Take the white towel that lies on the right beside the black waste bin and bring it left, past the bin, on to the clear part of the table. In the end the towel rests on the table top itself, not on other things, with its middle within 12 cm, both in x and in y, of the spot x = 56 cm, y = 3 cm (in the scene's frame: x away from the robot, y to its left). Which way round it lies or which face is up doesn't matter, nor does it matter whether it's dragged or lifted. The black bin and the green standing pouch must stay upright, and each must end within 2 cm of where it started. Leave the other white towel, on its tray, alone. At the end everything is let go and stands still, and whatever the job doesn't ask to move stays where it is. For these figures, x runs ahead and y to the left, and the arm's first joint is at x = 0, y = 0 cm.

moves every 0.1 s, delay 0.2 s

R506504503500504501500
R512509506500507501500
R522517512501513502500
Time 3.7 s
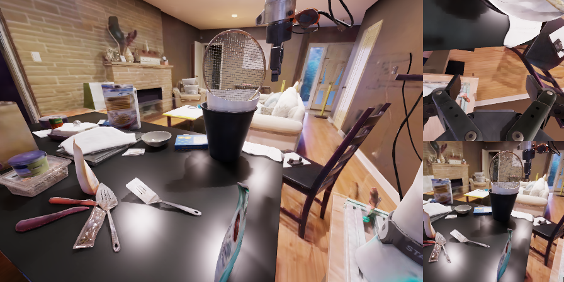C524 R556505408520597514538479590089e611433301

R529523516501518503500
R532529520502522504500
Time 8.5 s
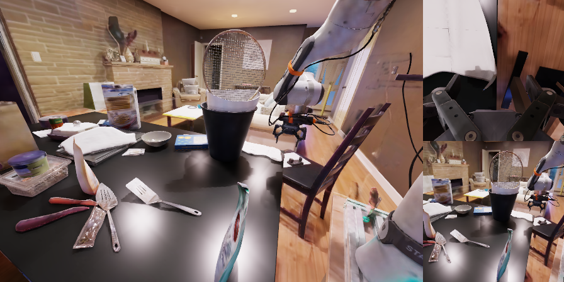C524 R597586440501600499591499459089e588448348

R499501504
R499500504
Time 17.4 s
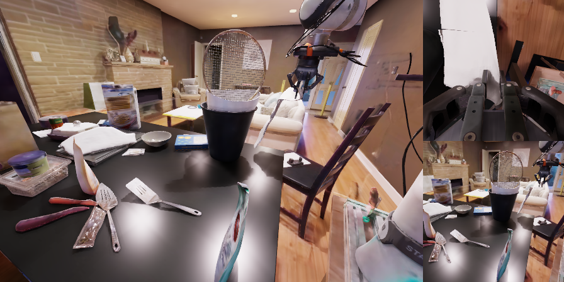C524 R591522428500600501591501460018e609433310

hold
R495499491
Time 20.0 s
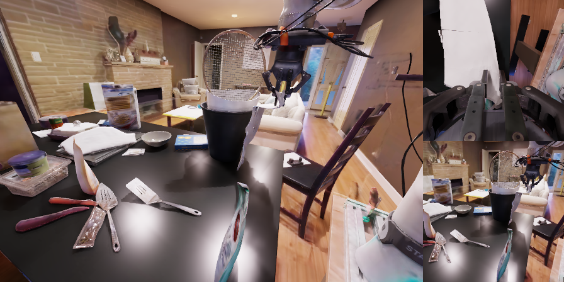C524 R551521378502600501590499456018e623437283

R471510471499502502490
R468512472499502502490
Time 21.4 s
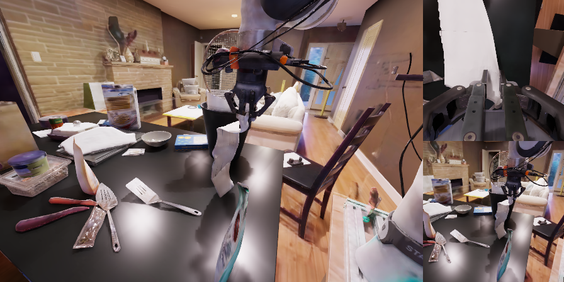C524 R521536360502600502589500454018e613434290

R458535515498502502490
R465530514
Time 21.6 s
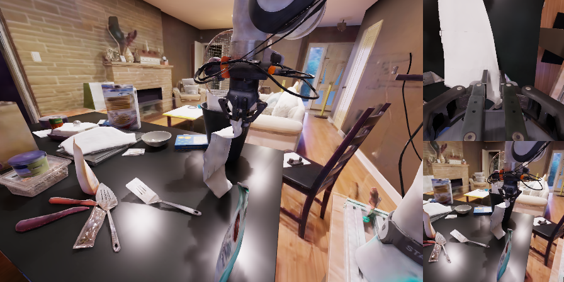C524 R517540361501600502589499454018e608433294

R465532516
R464534518
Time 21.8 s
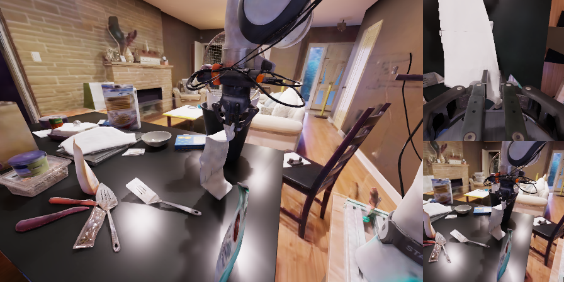C524 R513544362501600501588500453018e603433298

R462536521
R468531518
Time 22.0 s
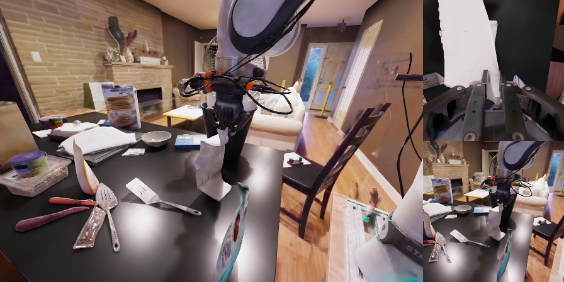C524 R509548363501600500588499453018e599433302

R467534520
R467536521500502501490
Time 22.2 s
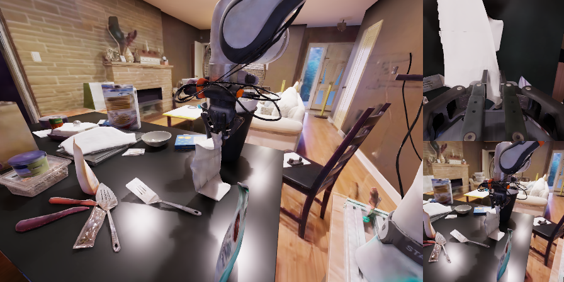C524 R504552365501600500588500453018e594433306

R465539523
R470534520
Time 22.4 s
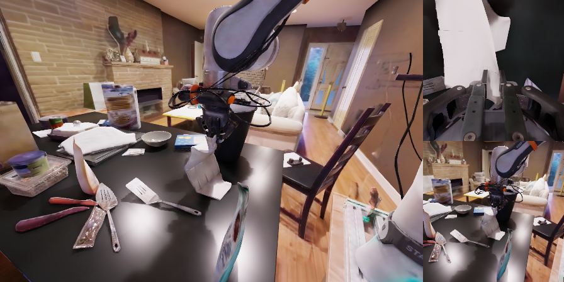C524 R501556367501600500588499453018e589434310

R469535520
R468537522
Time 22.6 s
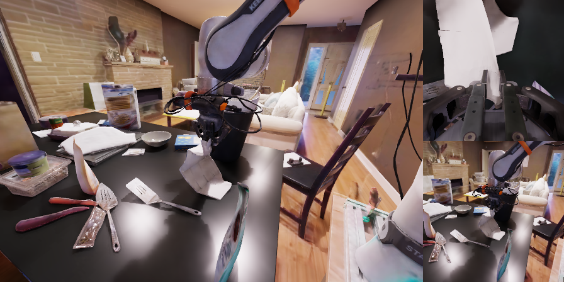C524 R497561370501600500588500452018e585436314

R466539524500502501490
R471534520
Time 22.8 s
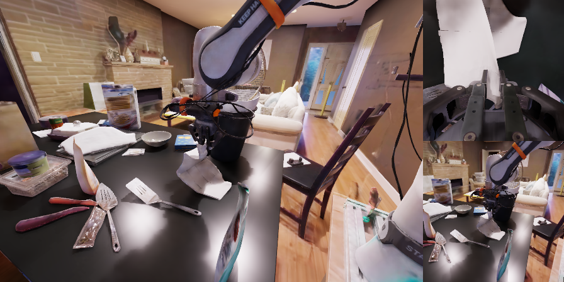C524 R494565372501600500588499452018e580438319

R471537521
R471540522
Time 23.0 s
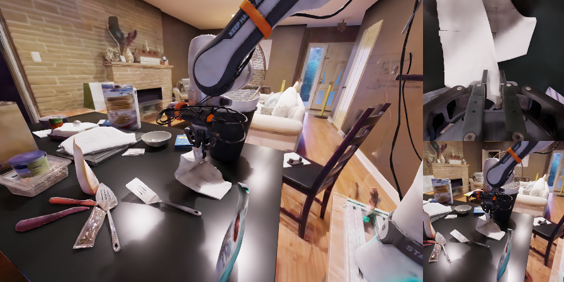C524 R490569375501600500588499452018e576440322

R469542523
R474537520
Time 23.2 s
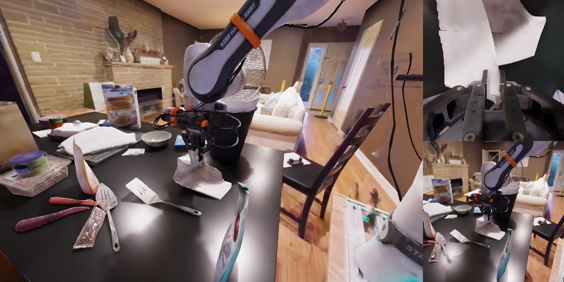C524 R487573377501600500587499451018e572443326

R476537519500502501490
R480535517
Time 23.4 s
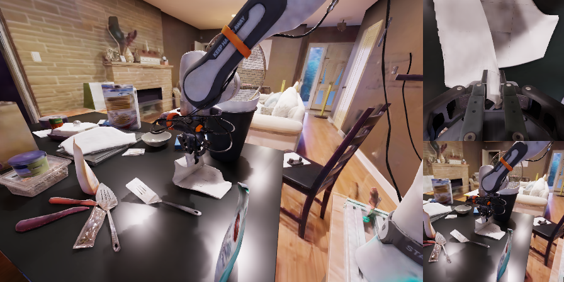C524 R483578379501600500587499451018e568446329

R484533515
R486531514
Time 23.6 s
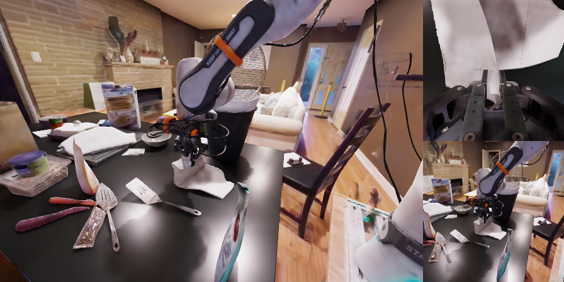C524 R480582381500600500587500451018e565449332

R489523511
R491520510
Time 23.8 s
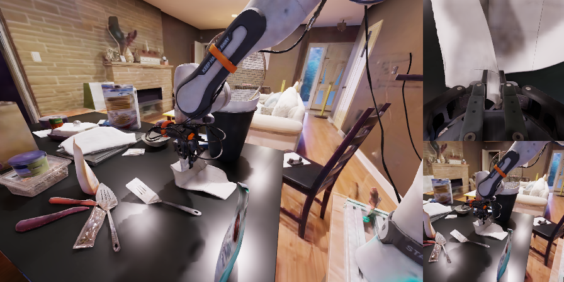C524 R478585382500600499587499451018e562452334

R493518509
R494518509
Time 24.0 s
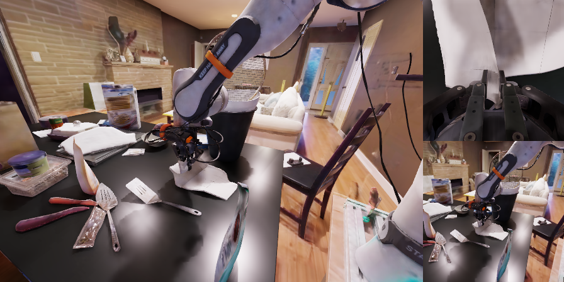C524 R476588383501600499587499451018e560454336

R494518508
R494517508
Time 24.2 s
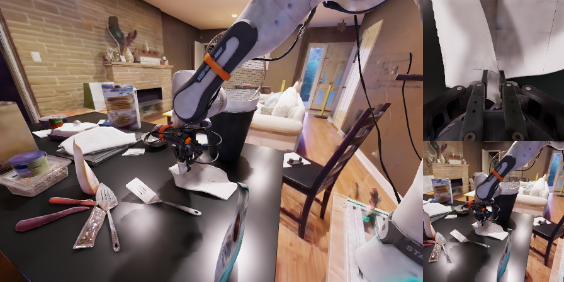C524 R476589384501600499587499450018e559455336

R495517508
R495517507
